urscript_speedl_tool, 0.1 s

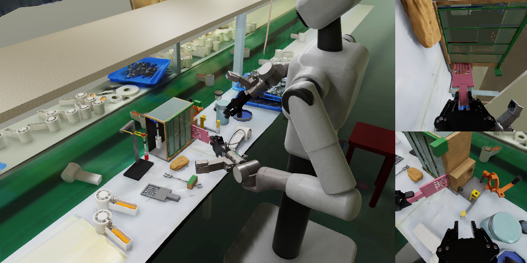R 126 724 1224, -69 72 -8, -11 0 99, 29. L 56 752 1057, -43 9 90, -6 -100 7, 20. Camera 825, 0 56 83, 100 1 0

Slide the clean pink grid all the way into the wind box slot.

speedl(in_tool([0.000, 0.000, 0.000, 0.00, 0.00, 0.00]), a=5) # right
rq_move(145) # right
speedl(in_tool([-0.028, 0.011, 0.013, -0.10, 0.25, -0.03]), a=5) # left
rq_move(198) # left
